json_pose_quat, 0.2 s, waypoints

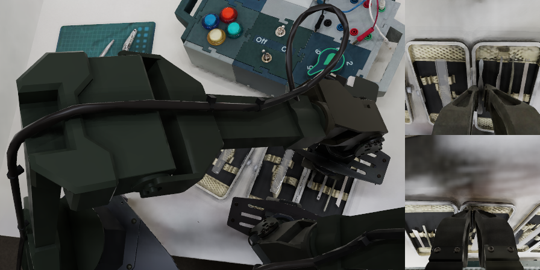R 73 0 16, 30 1 -95, 22 97 8, 0. L 144 -61 39, -3 16 -99, -37 -92 -14, 5. Camera -4 -1 712, 28 19 -94, 5 -98 -18
{"right": {"position": [0.073, 0.000, 0.016], "rotation": [0.151, 0.114, 0.982, 0.024], "gripper": 0.000}, "left": {"position": [0.144, -0.061, 0.039], "rotation": [0.077, -0.979, 0.188, 0.029], "gripper": 0.005}}

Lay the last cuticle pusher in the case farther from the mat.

{"right": {"position": [0.073, -0.003, 0.012], "rotation": [0.151, 0.114, 0.982, 0.020]}, "left": {"position": [0.140, -0.062, 0.029], "rotation": [0.084, -0.978, 0.191, 0.031], "gripper": 0.001}}
